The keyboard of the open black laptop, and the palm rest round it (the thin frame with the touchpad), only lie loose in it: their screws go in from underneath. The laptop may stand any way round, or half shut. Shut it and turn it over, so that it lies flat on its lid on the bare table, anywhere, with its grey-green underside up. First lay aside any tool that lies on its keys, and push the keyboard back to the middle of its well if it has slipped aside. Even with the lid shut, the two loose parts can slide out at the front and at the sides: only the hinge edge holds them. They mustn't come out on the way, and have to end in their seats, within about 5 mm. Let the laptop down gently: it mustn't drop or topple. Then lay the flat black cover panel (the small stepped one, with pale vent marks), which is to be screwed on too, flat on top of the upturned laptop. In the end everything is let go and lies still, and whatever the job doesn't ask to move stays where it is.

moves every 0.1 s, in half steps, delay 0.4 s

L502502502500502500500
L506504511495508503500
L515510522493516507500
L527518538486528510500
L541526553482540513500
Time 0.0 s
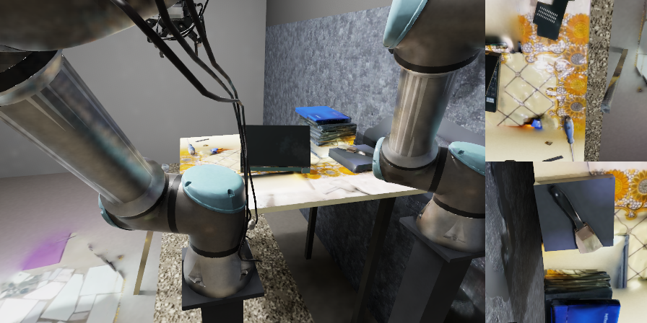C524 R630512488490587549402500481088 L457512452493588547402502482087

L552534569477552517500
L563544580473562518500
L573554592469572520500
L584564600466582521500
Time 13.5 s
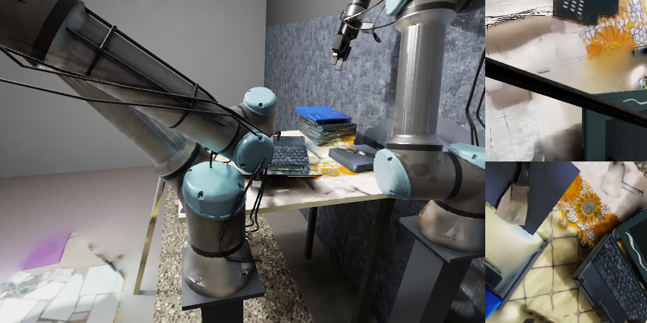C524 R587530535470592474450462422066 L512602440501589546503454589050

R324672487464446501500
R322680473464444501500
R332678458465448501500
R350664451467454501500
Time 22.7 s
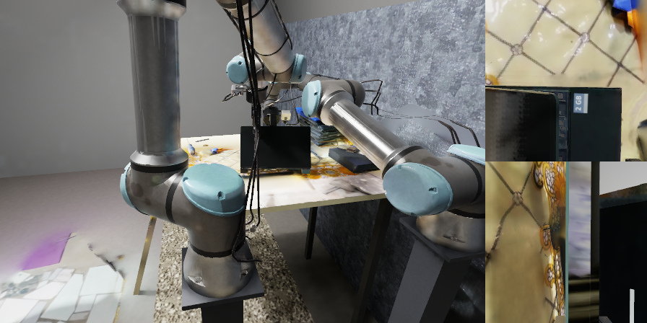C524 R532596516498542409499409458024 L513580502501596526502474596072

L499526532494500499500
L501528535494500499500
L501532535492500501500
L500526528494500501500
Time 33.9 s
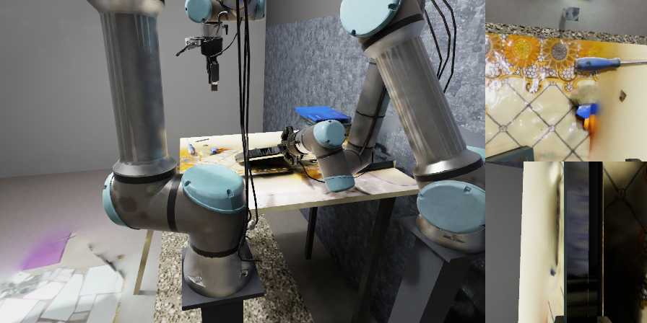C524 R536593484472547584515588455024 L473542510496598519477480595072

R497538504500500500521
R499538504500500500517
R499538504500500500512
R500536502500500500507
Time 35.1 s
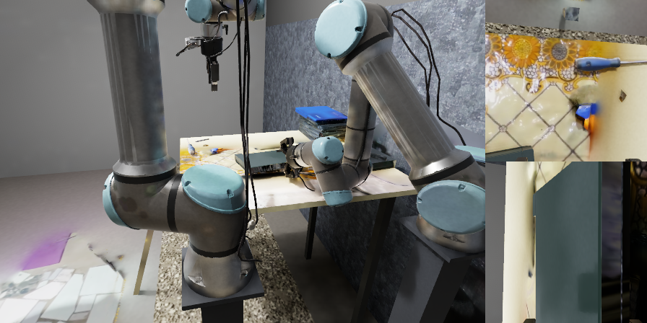C524 R536604484471547583515588455066 L473542510496598519477480595072

R499516504448500482508
R502516498446502482505
R503518492446502482500
R506514487458502485500
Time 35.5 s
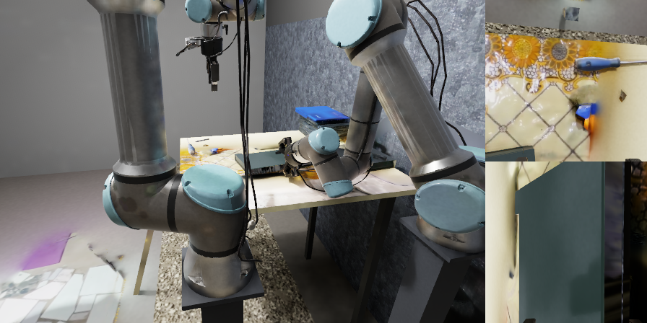C524 R535607484474561575520579443069 L473542510496598519477480595072

R509510483469500489500
R509506481481500493500
R507504483488500496500
R506502487494500499500
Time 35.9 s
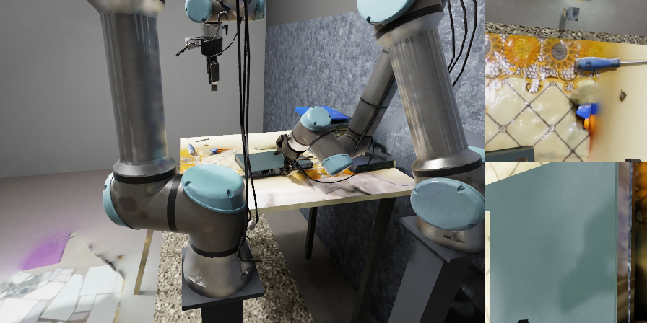C524 R535609484479576562525565428074 L473542510496598519477480595072

R507486483
R510472477
R507472481
R504478484
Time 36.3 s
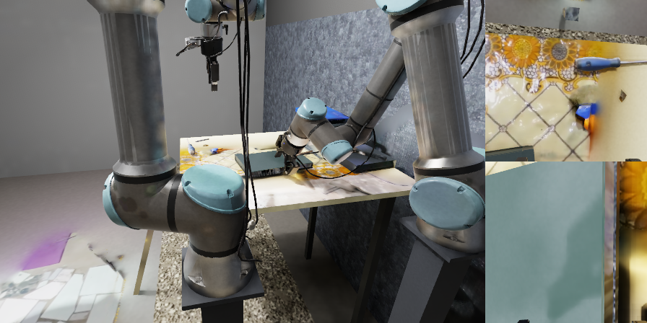C524 R536610482482582554527557422074 L473542510496598519477480595072

R503488490
R503494496
hold
hold
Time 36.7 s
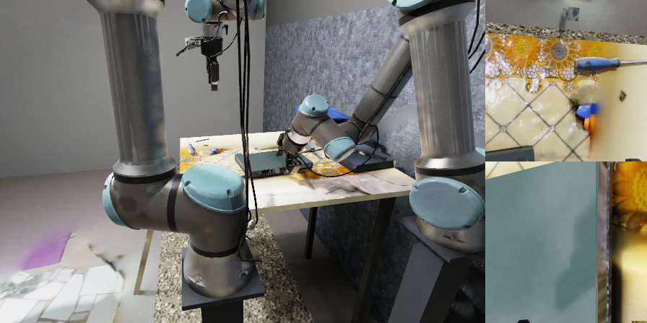C524 R537607480482583553527556422074 L473542510496598519477480595072

hold
R507466481
R514430462
R512432461
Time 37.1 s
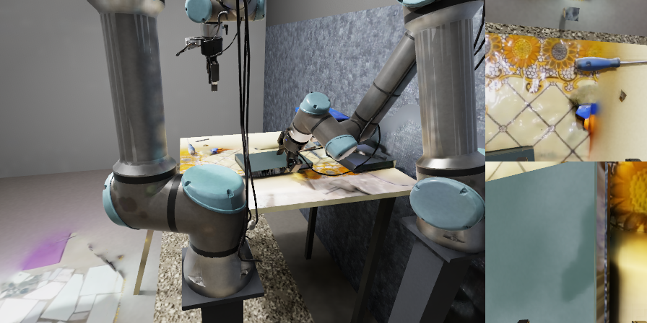C524 R537606479482583553527556422074 L473542510496598519477480595072

R509444469
R505466481
R503484490
R501492496
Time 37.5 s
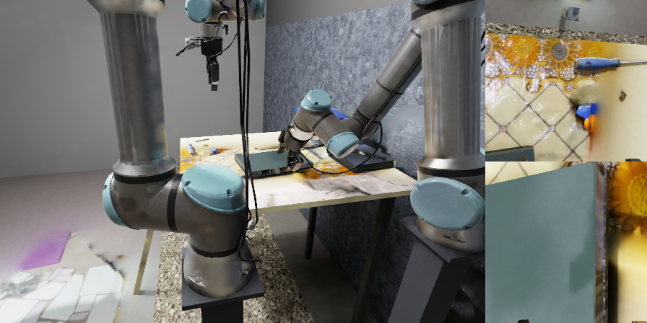C524 R538601477482583553527556422074 L473542510496598519477480595072

hold
hold
hold
hold
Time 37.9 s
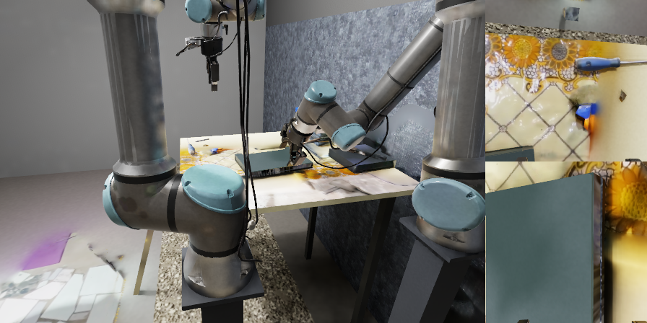C524 R539597475482583553527556422074 L473542510496598519477480595072

hold
R492504501498498498500
R468508497495490495500
R430516491490478488500
R388524481485464481500
R345530466479450477500
R310536447474438470500
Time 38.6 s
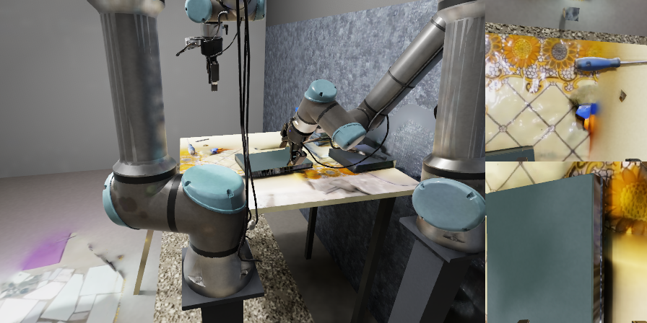C524 R539597474482583553527556422074 L473542510496598519477480595072

R283540421471426465500
R265542394467418463500
R318534408474436470500
R319532388474432470500
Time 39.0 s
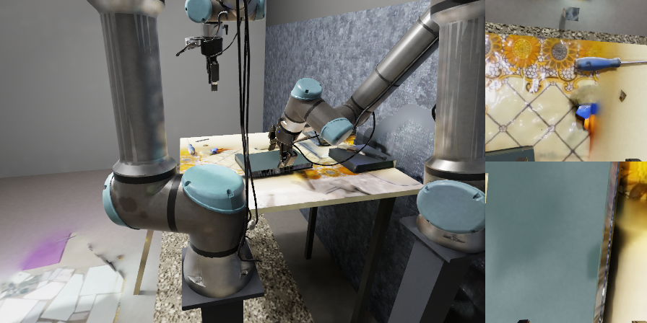C524 R527599473481587545541549423074 L473542510496598519477480595072

R322530366472430469500
R318530341471424467500
R323528321469422465500
R340524314471426467500
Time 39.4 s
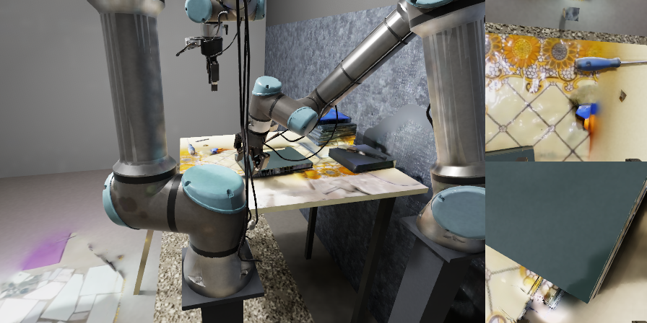C524 R501604463483594529569533435074 L473542510496598519477480595072

R367520322474432470500
R396514345479444477500
R429510382485458481500
R457508423490474488500
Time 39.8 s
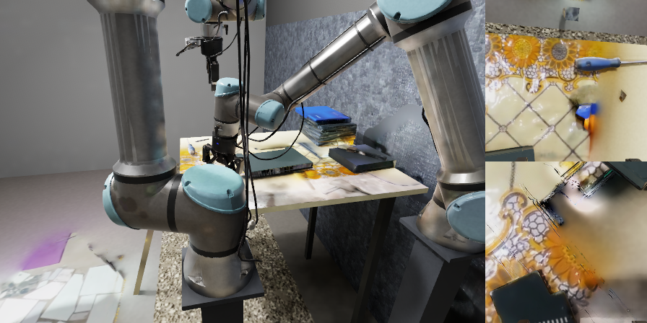C524 R480607445489599513588516456074 L473542510496598519477480595072

R477506454493484493500
R487504476497492495500
R494504489
R497502493
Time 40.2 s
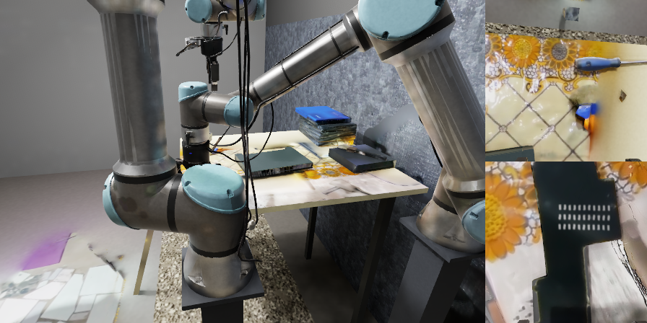C524 R466609427498600502598503478074 L473542510496598519477480595072

R498502498
hold
hold
hold
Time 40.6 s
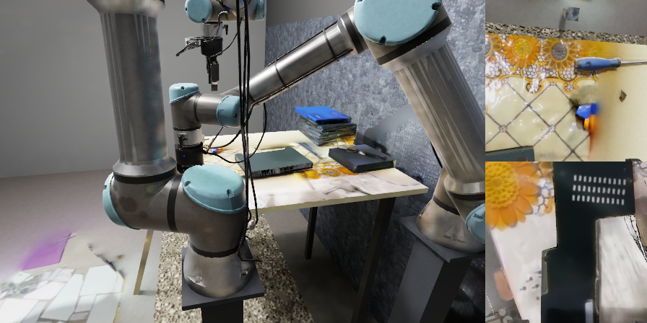C524 R464609423500600500599500483074 L473542510496598519477480595072

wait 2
R500518500
R498550500
R498566500
R500558500
R500542500
R500524500
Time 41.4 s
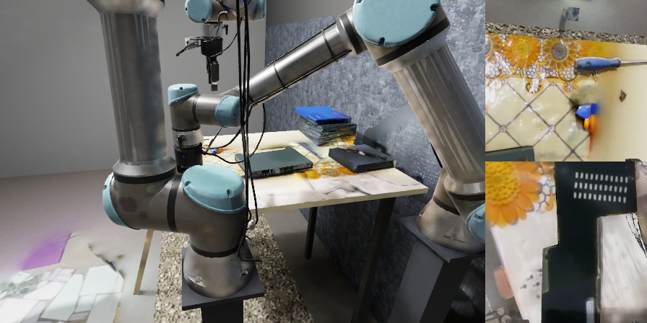C524 R463610422500600500599500483074 L473542510496598519477480595072

R500512500
R502506500
hold
hold
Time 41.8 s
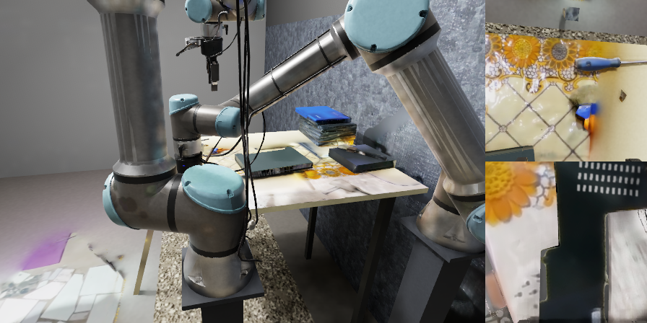C524 R463616422500600500599500483074 L473542510496598519477480595072

hold
hold
hold
hold
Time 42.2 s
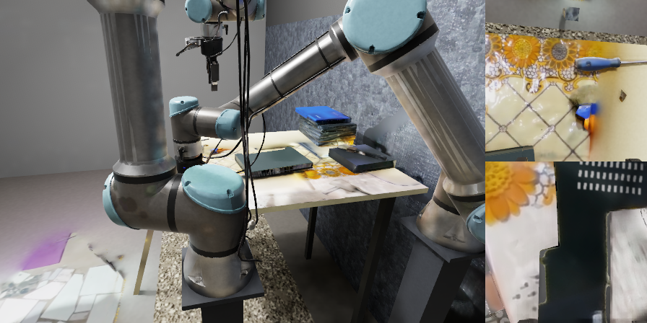C524 R463618422500600500599500483074 L473542510496598519477480595072

R498500500
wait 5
R500502500
R500504500
R500504498
hold
hold
hold
R502504500
R502504500
R502504500
R502504500
R502504500
R502504500
R502504500
R502504498
R502504498
R504504499
R504496501
R504490501
R504490501
R502490498
R502490500500500500489
R500490500500500502489
R498490502500500502460
R498492502500500502460
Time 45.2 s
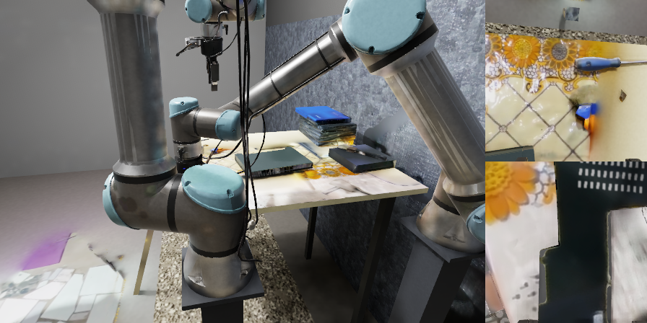C524 R463618422501600500599499483074 L473542510496598519477480595072

R500494502500500502460
R500498500500500500460
R502500500500500500460
R500500500500500500460
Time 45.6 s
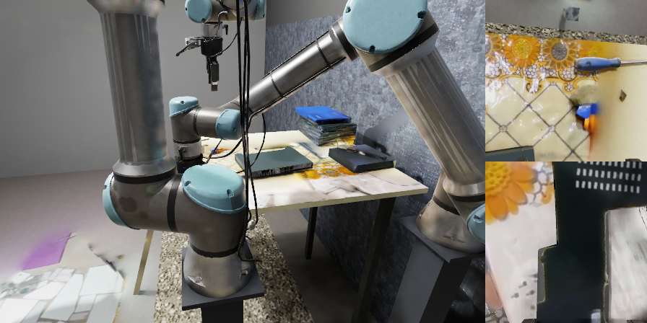C524 R463617422501600500599500483066 L473542510496598519477480595072

R500474500500500500460
R500450500
R515414520
R528386541
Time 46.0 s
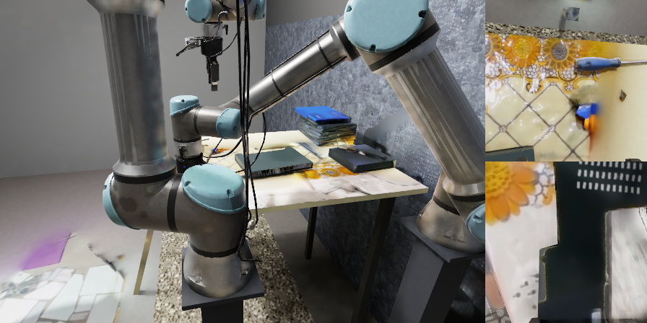C524 R463617422500600500599500483058 L473542510496598519477480595072

R529404539
R522430532
R513460518
R507480509
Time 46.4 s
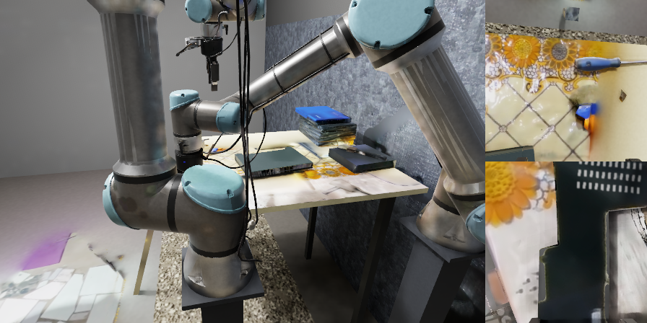C524 R464612423500600500599500483058 L473542510496598519477480595072

R503490505
R502496502
hold
hold
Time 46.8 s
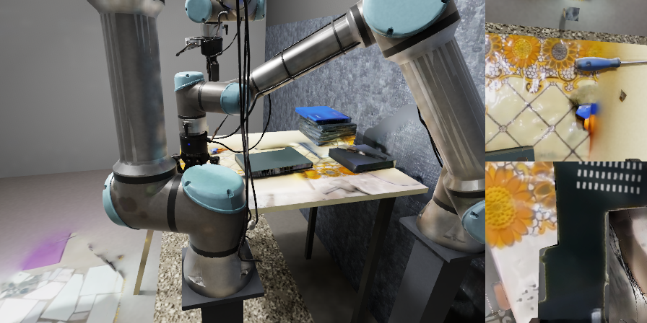C524 R467602427500600500599500483058 L473542510496598519477480595072

hold
R507502521500508500490
R533502578500532500490
R575504657500564500490
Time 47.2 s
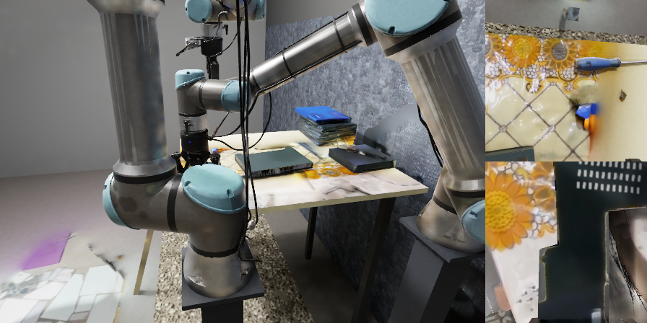C524 R467601427500600500599500483058 L473542510496598519477480595072

R626506738500598500490
R615506705500586500490
R656508740500606500490
R621506676500580500490
R658508702500596500490
R685508708500606500490
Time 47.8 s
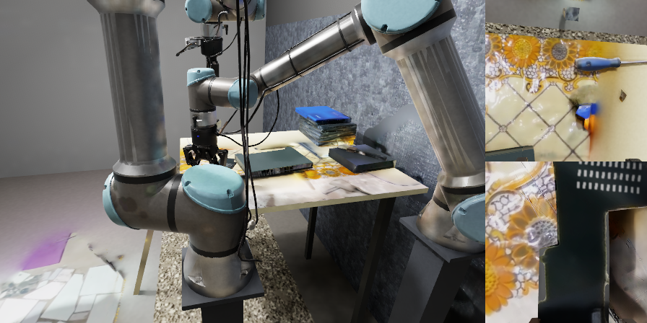C524 R474601443500600500592500462058 L473542510496598519477480595072

R653506667500586500490
R658506656500584500490
R628506616500568500490
R593504581500548500490
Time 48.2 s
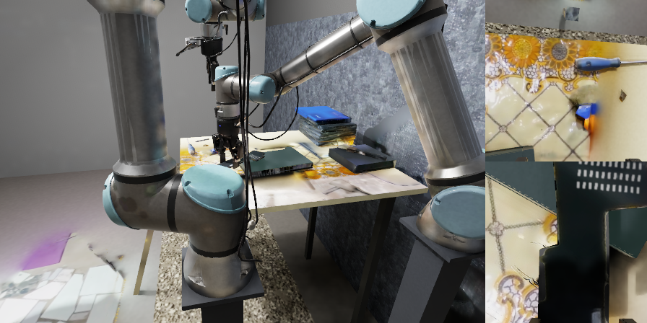C524 R491602469500600500571500429058 L473542510496598519477480595072

R559504549500530500490
R533502525500516500490
R516502513500508500490
R507502505
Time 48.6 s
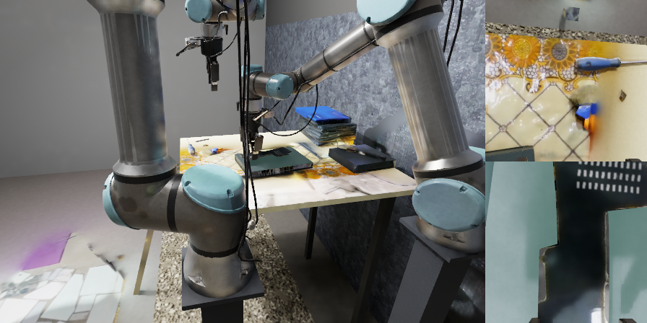C524 R510603488500600500542500409058 L473542510496598519477480595072

R504502503
hold
hold
hold
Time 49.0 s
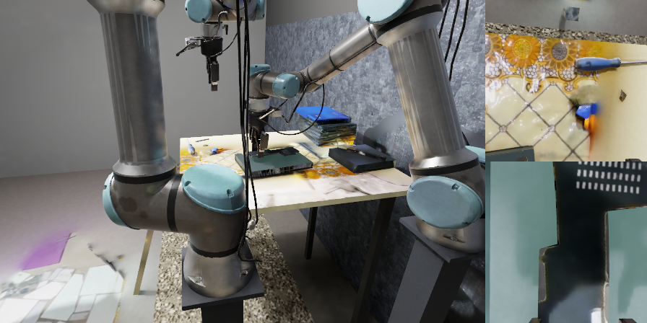C524 R515603493500600500533500406058 L473542510496598519477480595072

hold
R498512498
R498532498
R498542498
R498540498
R500530498
R500518498
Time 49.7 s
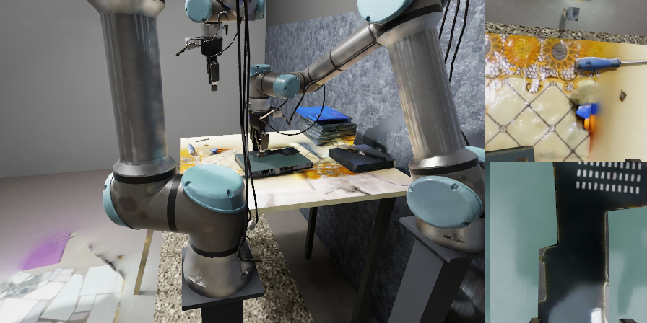C524 R515603493500600500532500405058 L473542510496598519477480595072

R500512498
R500508498
R500506498
hold
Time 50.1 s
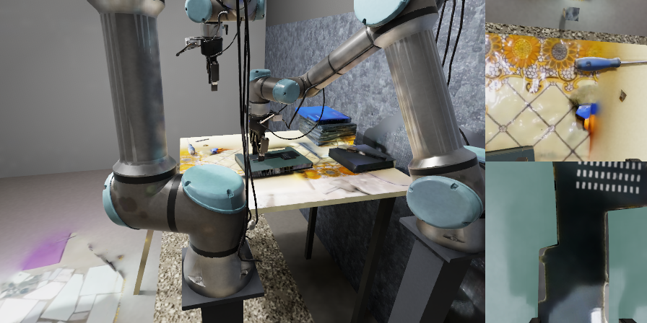C524 R515608493500600500532500405058 L473542510496598519477480595072

hold
hold
R500500500500500500517
R500500500500500500517
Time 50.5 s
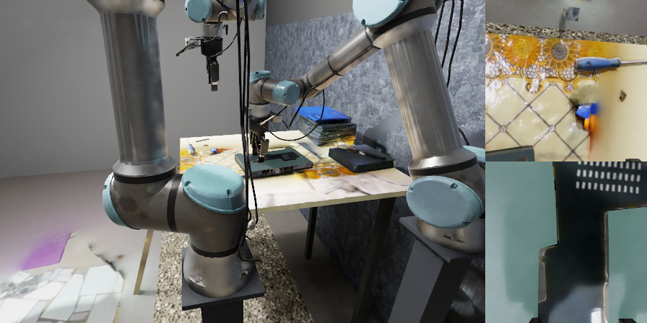C524 R515608493500600500532500405058 L473542510496598519477480595072

R500500502500500500517
R500500502500500500517
R500478502500500500517
R500458502
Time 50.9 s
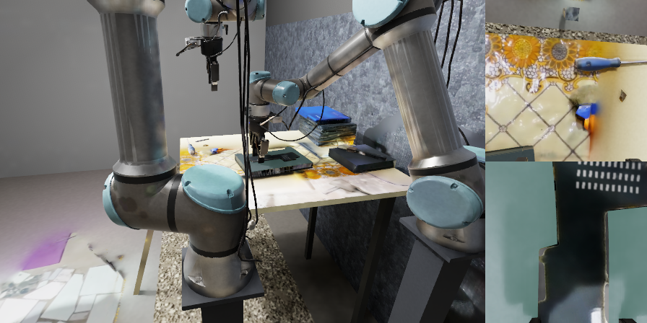C524 R515609493500600500532500405058 L473542510496598519477480595072

R500412502
R500372502
R500342502
R500324500
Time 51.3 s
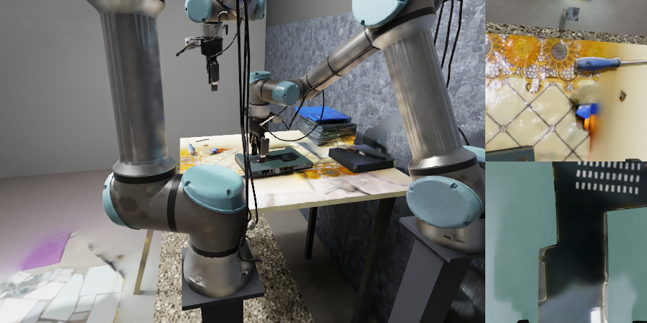C524 R516608493500600499532499405075 L473542510496598519477480595072

R500360500
R500402500
R500442500
R500468500
